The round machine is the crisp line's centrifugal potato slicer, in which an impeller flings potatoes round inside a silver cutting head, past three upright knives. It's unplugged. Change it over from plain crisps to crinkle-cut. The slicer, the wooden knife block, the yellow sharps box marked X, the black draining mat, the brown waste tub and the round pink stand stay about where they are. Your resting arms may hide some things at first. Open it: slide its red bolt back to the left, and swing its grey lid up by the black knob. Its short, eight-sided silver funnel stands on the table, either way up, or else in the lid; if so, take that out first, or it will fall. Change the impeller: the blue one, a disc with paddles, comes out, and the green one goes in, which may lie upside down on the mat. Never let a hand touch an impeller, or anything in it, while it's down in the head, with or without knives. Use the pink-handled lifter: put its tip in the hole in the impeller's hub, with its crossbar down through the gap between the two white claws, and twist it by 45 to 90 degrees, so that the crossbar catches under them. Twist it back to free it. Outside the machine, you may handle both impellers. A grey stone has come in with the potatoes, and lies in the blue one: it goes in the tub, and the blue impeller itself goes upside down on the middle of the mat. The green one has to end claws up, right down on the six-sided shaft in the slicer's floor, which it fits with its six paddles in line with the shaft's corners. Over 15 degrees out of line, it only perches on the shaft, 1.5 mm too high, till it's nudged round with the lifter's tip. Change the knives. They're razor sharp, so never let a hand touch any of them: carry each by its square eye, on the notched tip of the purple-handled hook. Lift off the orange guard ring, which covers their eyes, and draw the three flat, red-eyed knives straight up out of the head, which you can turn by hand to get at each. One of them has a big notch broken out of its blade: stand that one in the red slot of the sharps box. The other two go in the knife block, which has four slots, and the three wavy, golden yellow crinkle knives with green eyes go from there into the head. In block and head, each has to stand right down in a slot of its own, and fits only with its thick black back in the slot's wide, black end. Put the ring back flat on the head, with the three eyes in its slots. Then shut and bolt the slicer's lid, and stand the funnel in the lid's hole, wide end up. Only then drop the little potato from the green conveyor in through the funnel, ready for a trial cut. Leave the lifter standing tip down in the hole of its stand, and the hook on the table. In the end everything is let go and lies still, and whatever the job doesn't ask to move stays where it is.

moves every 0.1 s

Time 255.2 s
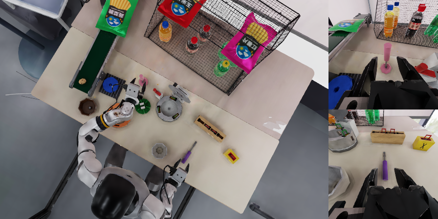C585 R524805217548552571583499445037e494772137 L472791312530538588595501467043e418775250

L503503511
L504503510
L504502508
L503501507
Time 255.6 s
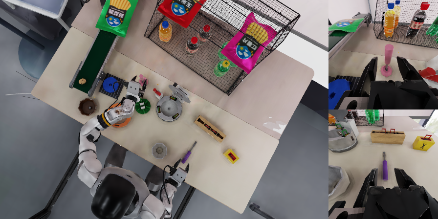C585 R524805217548552571583499445037e494772137 L473792315530538588595501468043e420775251

L504501508
L505501508
L504501508
L502500505
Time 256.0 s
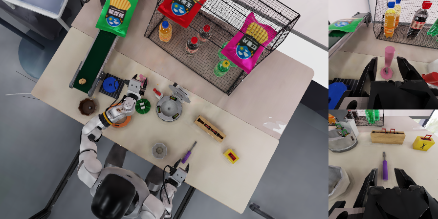C585 R524805217548552571583499445037e494772137 L474793317530538588595501468043e421775251

L502498503
L503497501501501499460
L503497501501501499460
L502497501501501499471
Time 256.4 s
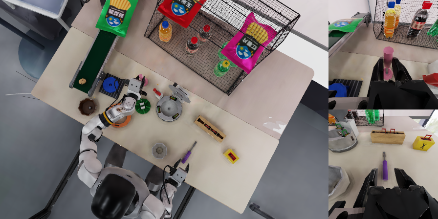C585 R524805217548552571583499445037e494772137 L474793317530538588595501467016e421775251

L502498501501500500485
L501498501501500500485
L501498501501500500485
L501498501
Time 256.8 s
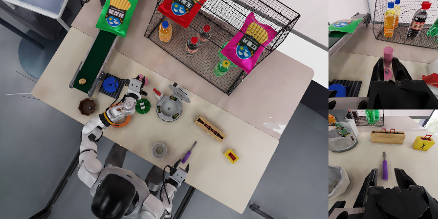C585 R524805217548552571583499445037e494772137 L475793317530537588594501467016e422774252

hold
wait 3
L499497500
L499493500
L500487499
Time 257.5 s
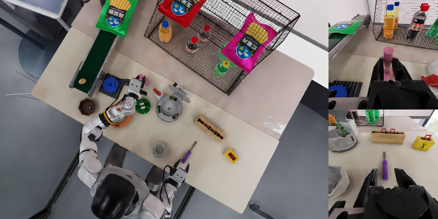C585 R524805217548552571583499445037e494772137 L475792318531536588594501467016e421774252

L500483499
L500482496499502499490
L499483494499505500490
L501487479499517500490
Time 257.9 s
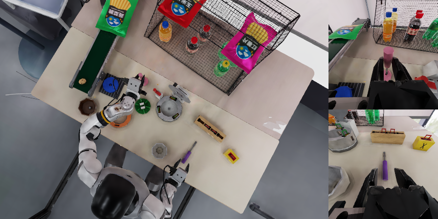C585 R524805217548552571583499445037e494772137 L475785316534536587593502463016e418771253

L503492465499529500490
L504494456499536500490
L508494452499539499490
L509495451498539499490
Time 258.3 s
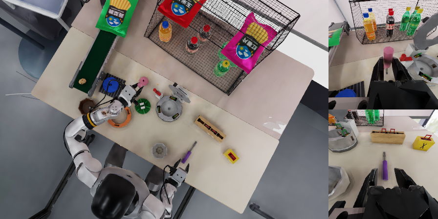C585 R524805217548552571583499445037e494772137 L475784302566538565570502429016e405766250

L506493453499538498490
L504492455500537499490
L503492455500537499490
L501502469500525499490
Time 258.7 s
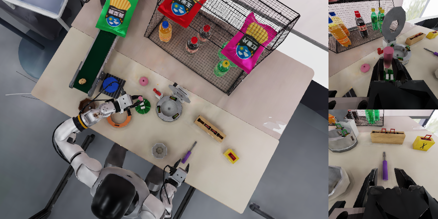C585 R524805217548552571583499445037e494772137 L477782286588537530532501405016e398761247

L500512483500514499490
L498513496499504500490
L498508500
L497504501
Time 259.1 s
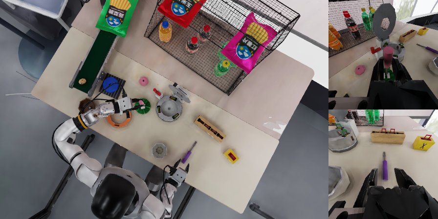C585 R524805217548552571583499445037e494772137 L478784283590536523524501403016e398761247

L497503501
L498502501
L498502501
L498502501
L498501501
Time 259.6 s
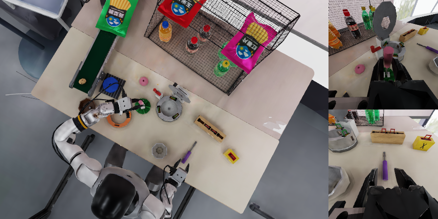C585 R524805217548552571583499445037e494772137 L477785283590537523524501403016e398761247

hold
hold
hold
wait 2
L500502499500501500490
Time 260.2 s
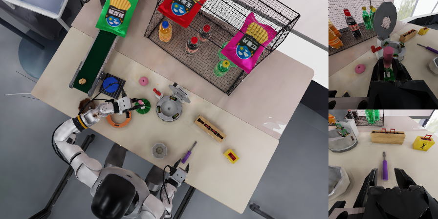C585 R524805217548552571583499445037e494772137 L477785284590537523525500403016e397761246

L500503499501502501490
L499504499501503501490
L499506499502503502490
L500505499502503501490
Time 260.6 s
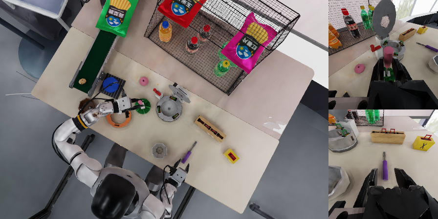C585 R524805217548552571583499445037e494772137 L477786283590537521522501402016e397762246

L500506498502503501490
L500504498501503501490
L500503499
L500505499
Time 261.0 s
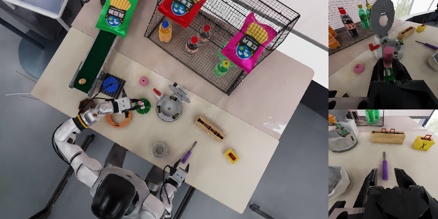C585 R524805217548552571583499445037e494772137 L476787283591538519520502402016e398762246

L501506500
L502505499
L501504499
L500502499
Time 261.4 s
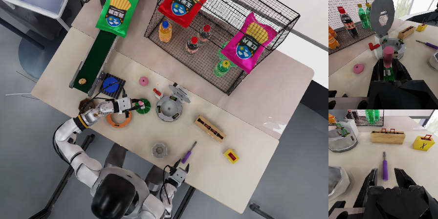C585 R524805217548552571583499445037e494772137 L477788283591538519520502402016e398763246

hold
hold
hold
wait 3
L500503500
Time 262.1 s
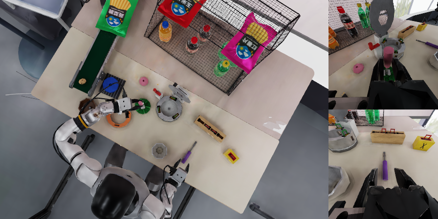C585 R524805217548552571583499445037e494772137 L477789283591538519519502402016e398763246

L500506501
L500507501
L499508501
L499505500
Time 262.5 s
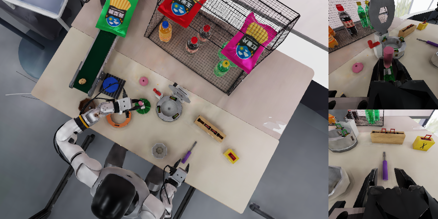C585 R524805217548552571583499445037e494772137 L477791283591538519519502402016e398764246

L500502500
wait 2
L500503500
L500507500
L500506500
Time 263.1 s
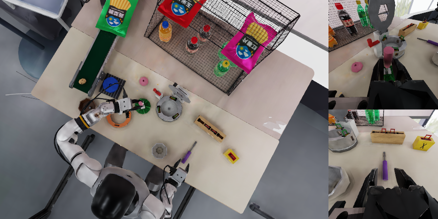C585 R524805217548552571583499445037e494772137 L477793283591538519519502402016e399765246

L499503501
L499501501500497500490
L500501501500494500490
L500500501500488500490
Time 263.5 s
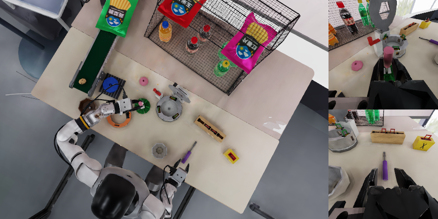C585 R524805217548552571583499445037e494772137 L476794283590538523523503403016e398766245

L500498501500483500490
L500497501499480499490
L500498502499480499490
L500498502499480499490
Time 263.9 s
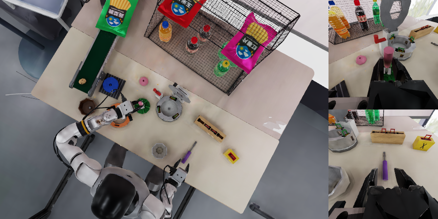C585 R524805217548552571583499445037e494772137 L476794284582538543545503411016e397768243

L500498501500480500490
L499498500500480500490
L499498500500480500490
L498499500500480500490
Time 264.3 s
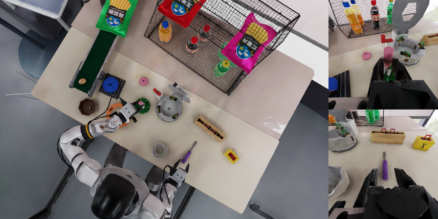C585 R524805217548552571583499445037e494772137 L476793285569538562566503425016e400772242

L498500500499480500490
L498500499500481501490
L499500499500481501490
L499500498500481501490
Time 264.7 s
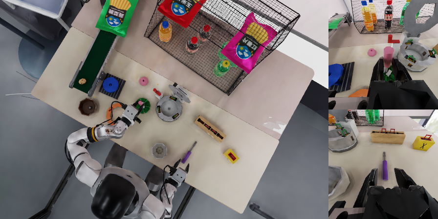C585 R524805217548552571583499445037e494772137 L475793286551538577583502444016e406778241

L499501498500481500490
L499501498500486501490
L500500498501491501490
L500500499501496502490
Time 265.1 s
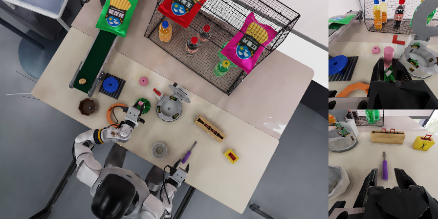C585 R524805217548552571583499445037e494772137 L474793286538538584591501459016e412782240

hold
L501497498
L502494498
L502490497
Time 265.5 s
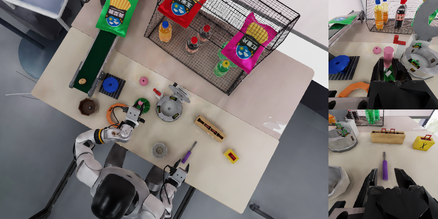C585 R524805217548552571583499445037e494772137 L474793286536539585592503460016e412782241

L503488497
L502484498e505499503
L502480499
L502485498
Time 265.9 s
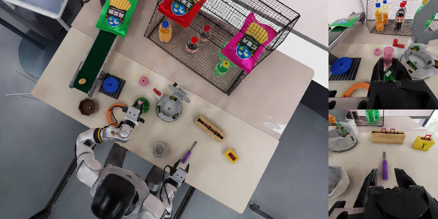C585 R524805217548552571583499445037e494772137 L474789286536539585592503460016e413782242

L503491498
L503496498
L503496498
L503496498
L503496498
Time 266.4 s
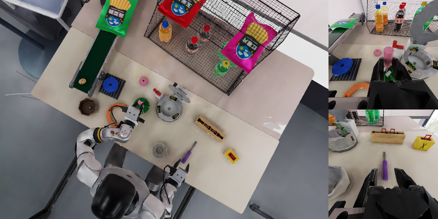C585 R524805217548552571583499445037e494772137 L474788286536539585591503460016e414782242

L503497498
L502498499
hold
hold
